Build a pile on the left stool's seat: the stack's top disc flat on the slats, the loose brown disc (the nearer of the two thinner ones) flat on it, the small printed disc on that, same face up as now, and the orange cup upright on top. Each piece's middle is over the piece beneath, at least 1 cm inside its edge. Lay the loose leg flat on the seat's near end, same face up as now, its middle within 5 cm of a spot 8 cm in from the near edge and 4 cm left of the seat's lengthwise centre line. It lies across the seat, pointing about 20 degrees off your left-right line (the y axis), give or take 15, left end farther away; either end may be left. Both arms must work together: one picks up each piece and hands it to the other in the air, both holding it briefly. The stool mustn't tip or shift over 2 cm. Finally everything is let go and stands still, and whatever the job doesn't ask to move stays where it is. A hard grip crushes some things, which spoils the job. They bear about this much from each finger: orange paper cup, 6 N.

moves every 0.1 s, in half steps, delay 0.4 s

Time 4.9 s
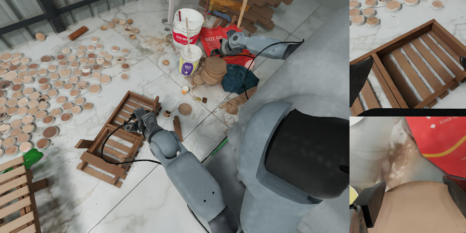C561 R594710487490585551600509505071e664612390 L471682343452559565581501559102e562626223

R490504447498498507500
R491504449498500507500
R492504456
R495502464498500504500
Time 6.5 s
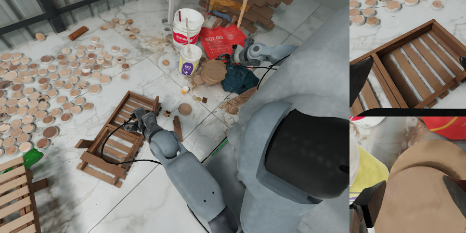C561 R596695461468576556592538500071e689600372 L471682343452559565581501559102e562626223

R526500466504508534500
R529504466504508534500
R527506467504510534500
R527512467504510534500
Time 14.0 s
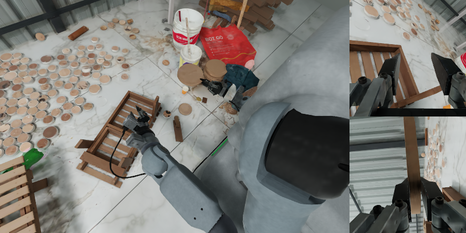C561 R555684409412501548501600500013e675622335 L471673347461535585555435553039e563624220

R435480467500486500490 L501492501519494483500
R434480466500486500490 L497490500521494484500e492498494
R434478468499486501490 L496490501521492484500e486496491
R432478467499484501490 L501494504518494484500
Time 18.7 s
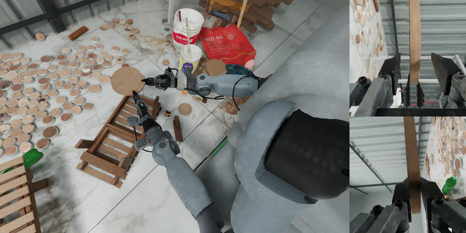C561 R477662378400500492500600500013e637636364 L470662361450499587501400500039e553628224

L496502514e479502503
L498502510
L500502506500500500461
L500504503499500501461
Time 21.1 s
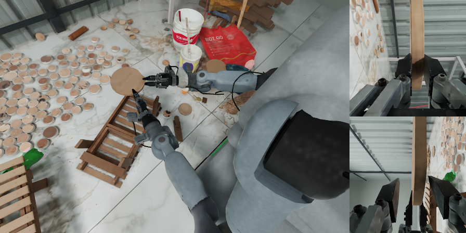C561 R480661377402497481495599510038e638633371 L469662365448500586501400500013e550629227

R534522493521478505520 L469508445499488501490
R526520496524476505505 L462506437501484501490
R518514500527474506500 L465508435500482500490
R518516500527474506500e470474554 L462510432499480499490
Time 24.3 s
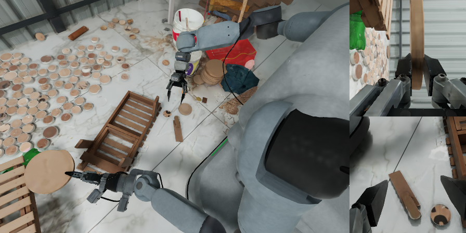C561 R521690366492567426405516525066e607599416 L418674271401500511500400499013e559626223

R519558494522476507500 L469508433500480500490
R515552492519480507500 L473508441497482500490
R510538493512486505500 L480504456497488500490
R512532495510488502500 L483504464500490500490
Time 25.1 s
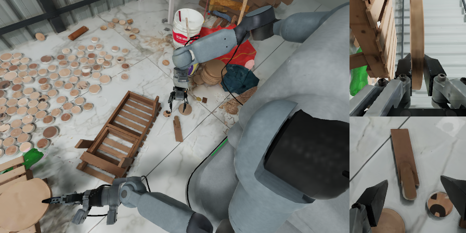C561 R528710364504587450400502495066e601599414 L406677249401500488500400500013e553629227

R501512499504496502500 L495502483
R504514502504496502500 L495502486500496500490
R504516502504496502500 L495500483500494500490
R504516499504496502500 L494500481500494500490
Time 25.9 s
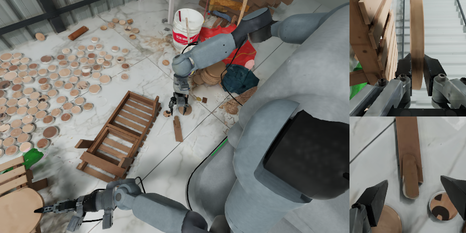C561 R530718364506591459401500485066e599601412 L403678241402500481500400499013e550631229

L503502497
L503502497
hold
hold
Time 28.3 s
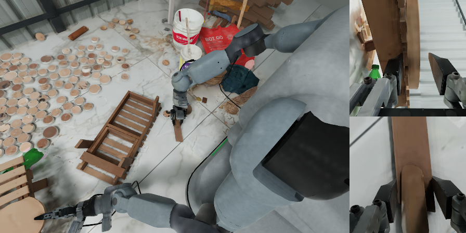C561 R531736356506591460401500485041e595611402 L400691236403499477500400501035e542634236

R486454499 L542484508e535488471
R486462499 L528486510
R489464499 L521474508
R490458501 L522460507
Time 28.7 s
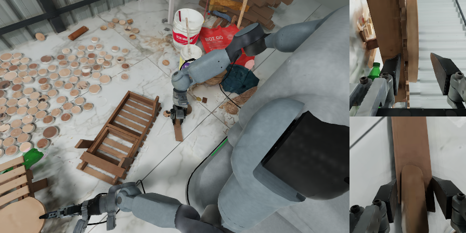C561 R531734356506591460401500486041e595610403 L405691237403500477500400500037e546633235

R489466499 L515466505
R492482500 L508480503
R499490499 L507488499
R500494500e507506499 L504496499
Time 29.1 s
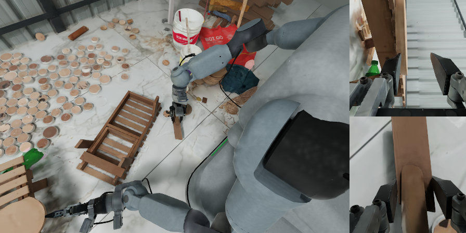C561 R529726356506591460401500486041e596607406 L411684238403500477500400500037e552631230

R499496501e506506497
L501504499
L501504499
L500504497
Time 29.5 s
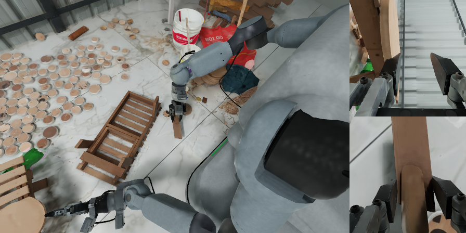C561 R527723356505592460401500486041e596606407 L413681239402499478501400500037e555629228

L500502497
hold
hold
hold
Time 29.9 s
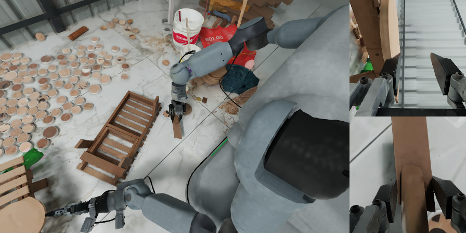C561 R527723356505591460401500486041e597607407 L413681239403500478500400500037e555629227

R496496493 L504498507494502503529
R492492485501498501490 L508496515490504504529
R482486468501498504490 L517496531481508509520
R474480456501498507490 L523492544474512513506
R470478449501498507490 L527498551471512513500
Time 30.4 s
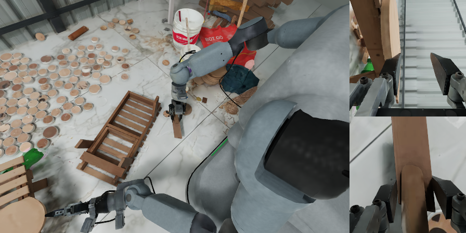C561 R528723356505591460401500486041e597607407 L413680239402499478501400501046e555629227

R467476449501498507490 L527494551471514513500
R463472450502498509490 L527494554471514513500
R463470453502498509490 L527492551470514514500
R461468454501496510490 L526492552468514515500
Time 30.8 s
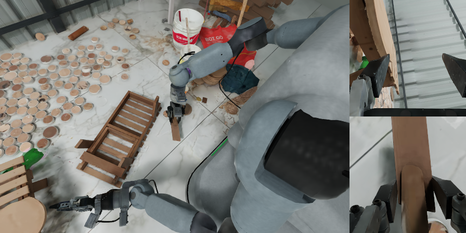C561 R524720350503592461401497486041e596607406 L416678245402489485509402516066e555630228

R460468458501496510490e485508487 L526490552468514515500e503508516
R456466467501498510490e485508487 L526490552470514514500e508508517
R455464465501498510490 L526490544471510513500
R455464474504498510490 L526488547470512514500
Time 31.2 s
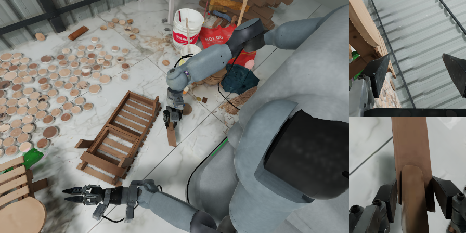C561 R518715341499592462401493484041e592607404 L422676256403476498521409536067e554630229

R451462479502498511490 L527488554469514517500
R451460488502498511490 L527492551468514515500e509504510
R451460493504498513490 L527492554470514514500e526508523
R448458499504498513490 L523488541472510514500
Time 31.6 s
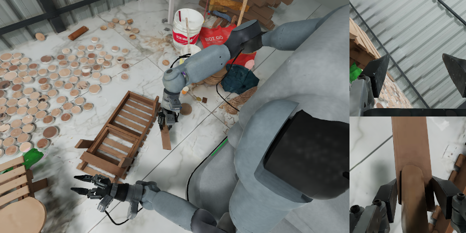C561 R510709335494593463402486483041e589607402 L428673267406468514535423553067e555631231

R449458503502498511490 L523486541471510516500
R448460512502498511490 L522484542471512516500
R450460516504496513490 L521484541471510516500
R452462522504496513490 L522484542471510516500e528506528
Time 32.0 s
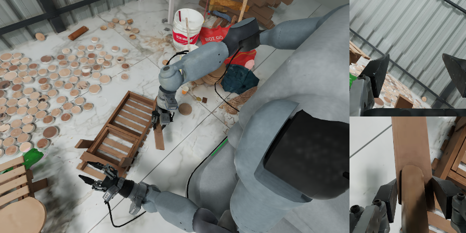C561 R499700333486593465404478481041e585605402 L435671280414463535551444565067e558632234

R454462523502498511490e494492503 L522484542472510514500
R453462526502498511490e494492503 L520482544471512516500
R455464527504500510490 L523484544471512516500
R455466530504500510490 L525488542471512516500
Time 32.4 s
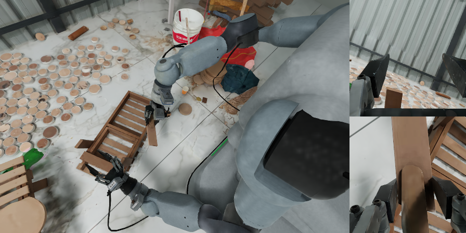C561 R491693335480592466406472478041e582602403 L440669289422463550562464570067e562633238

R455464530502498511490 L525486545471512516500
R454464533502498511490 L523486544472510517500
R456466535504498510490 L526486547471512518500e519498512
R454466536504500510490 L523488546471512516500
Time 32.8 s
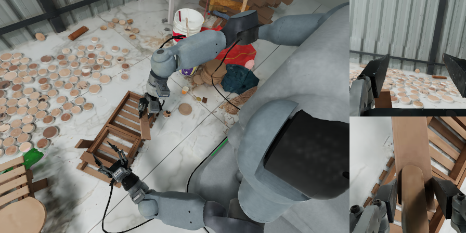C561 R482686340474591467409466477041e581600404 L446667300431469565571487569067e567633241

R454466533504500510490 L523486546471512516500
R455464530502498511490 L527492548471514516500e505486461
R455464530502498511490 L526490549471514516500e498482448
R455464530502498509490 L533494551471516516500
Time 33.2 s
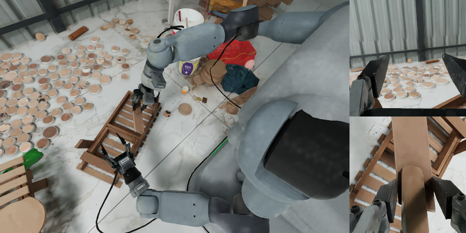C561 R474679347468589468412460474041e579596406 L452666310441478578578511562067e571633244

R459468523502498509490 L529494547475514514500
R469476517501500507490 L517494533484508509500e492488464
R477482513503500506490 L513496526487506506500e485484451
R477482510 L521504527484510506500
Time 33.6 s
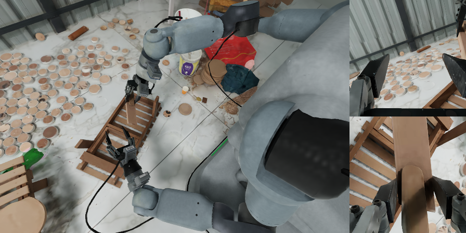C561 R465671353462587469416453472041e577592407 L458666320452492588581535547067e573630237

R477482507501500504490 L517500525488508505500
R483488508501500504490 L510498518491504505500e482486462
R484490506 L509500516493504504500e476480449
R487492504500500503490 L515504513494506503500
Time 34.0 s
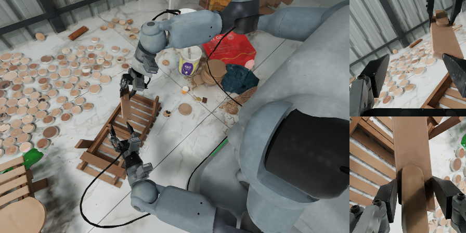C561 R460668356459586470418451471041e576590407 L460666325456499590581544539067e572628232

R487490504501500504490 L512502513494504503500
R488490505 L509504513493502501500e476482462
R488490505500500503490 L508500515494504503500e466478450
R490492504 L514504512494506503500
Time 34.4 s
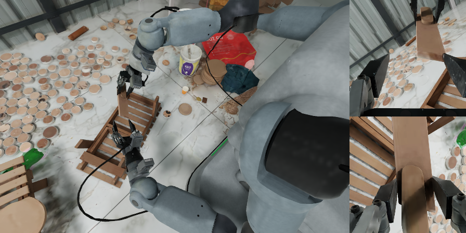C561 R457665357457585470419449471041e574589407 L462665329460504591580550533067e568625225

R494496500 L508504506
R496498498 L504502502
R496498498
R496498498
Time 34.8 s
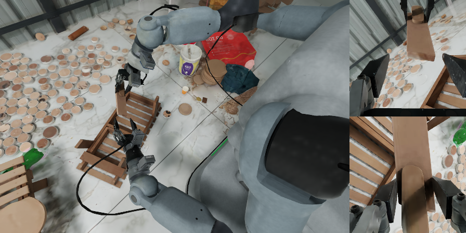C561 R455664358456585471420448471041e574589407 L463666331461507592579553530067e565623220

R496498498
hold
hold
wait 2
L497500508
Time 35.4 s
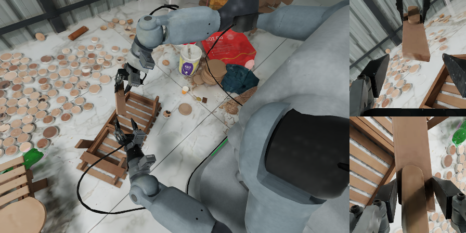C561 R455664358456585470420448471041e574589406 L464666331461507592580553529067e565623220

L493500519
L487498536e465506497
L482500543501498499500e456506496
L490502536
L493500531
L487500525
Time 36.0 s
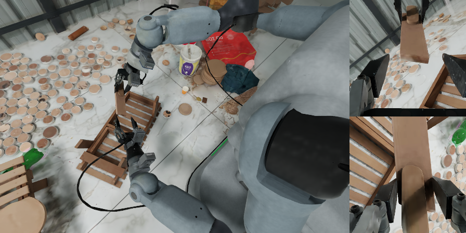C561 R455664358456585470420448471041e574589406 L463666333461508592580553530067e564624221

L489500524e469502498
L492502518e468498491
L496502514
L494500514
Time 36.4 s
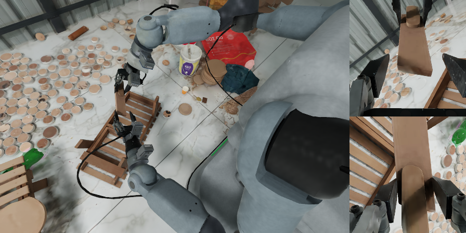C561 R455664358456585470420448471041e574589406 L460666340461508592580552530067e558625221

L491500514
L492500515
L494500511503500500461e483500499
L495500507503500500461e482498495
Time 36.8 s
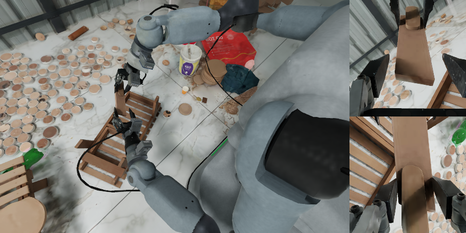C561 R455664358456585470420448471041e574589406 L459667344461508592580552530067e554626221

L499502501500500500472
L501502501500500500487
L501500501500500500487
L501500501500502500487
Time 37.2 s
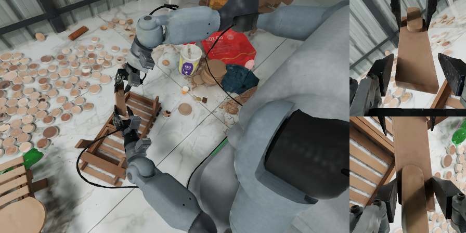C561 R455664358456585470420448471041e574589406 L458666346460507592580552531049e552626222

hold
hold
hold
hold
hold
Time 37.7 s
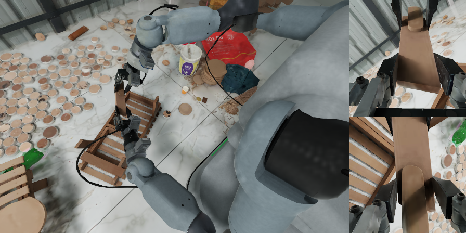C561 R455664358456585471420448471041e574589406 L458667346460506592580552531042e551626221

hold
R501500499500500500527
R501500499500500500527 L500500500499498499490
R500500500500500500520 L497500500501496499490
R503502503500502497505 L496494498503494500490
R505494506 L494500497501492499490
R508484509 L499498499501492499490
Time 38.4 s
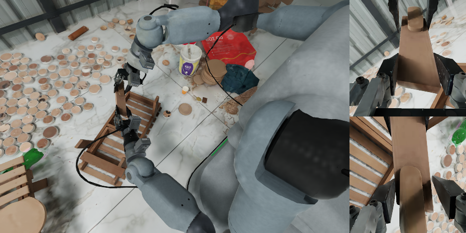C561 R455664358455584470420447471054e574589406 L458667346461507592580552530042e551626222

R518470514500502497500 L496498493501494499490e502494493
R526460517 L493498490501494499490e498492489
R529468517499502499500 L486502472500492497490
R533482516 L484504458502490496490
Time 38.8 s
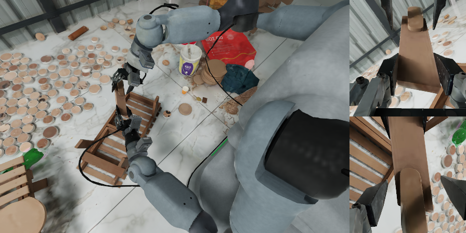C561 R455663358456585470419448471066e574588407 L458667346458506591579551533042e552626222

R543506518500504497535 L473504441504486496490
R549520515500504494535 L469506433504482496490
R552530513498506491525e533504516 L468510429505478493490
R552532515498508491507 L471508429506476492490e522484483
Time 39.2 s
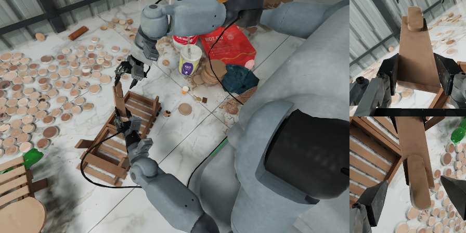C561 R460656362457585471418449473066e578586411 L457667343454506589579549537042e553625220

R553532517499508490500 L471506429505476493490e519484483
R553532514498508489500 L472508431503478492490
R552530513496508490500 L470506430506476492490
R553530517496508490500 L470506430507474493490
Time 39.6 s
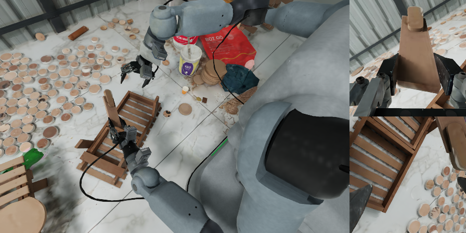C561 R470660366459587472415452478101e586587415 L450668328442504581574544551042e558623218

R554532515498508489500 L472508431505476493490
R553530517499508490500 L472508428505476493490e509486483
R554530515498508491500 L470504428506476492490e505484482
R554530515496508490500 L475508434506478492490
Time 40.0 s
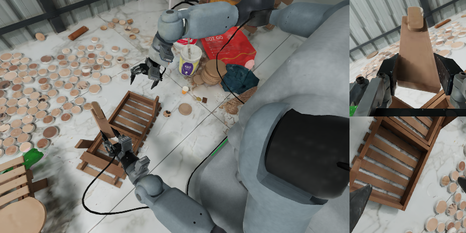C561 R479665369462588472411457483101e592588417 L446670316431505573568538562042e562621216

R553532514498508489500 L474506432505476493490
R552530515498508489500 L471508429505476493490
R554532515496508490500 L471506429505476493490e502490487
R553532517496508490500e538516501 L472506428505476493490e497488484
